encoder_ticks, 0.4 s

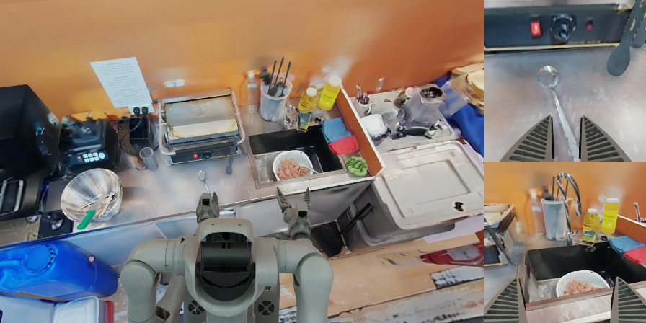R joints -128 3 8 -164 6 -17 5, 342 -261 356, 94 -1 -35, -1 -100 0, 119. L joints 94 6 26 -146 -7 47 34, 382 111 197, 79 5 -61, 6 -100 0, 36. Camera -161 -30 1450, 51 -1 -86, 1 -100 2
591,2088,2143,178,2113,1859,2107,119,3112,2116,2347,382,1971,2584,2440,36

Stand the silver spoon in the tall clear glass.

591,2088,2143,178,2113,1859,2107,119,3115,2121,2342,381,1971,2576,2435,0
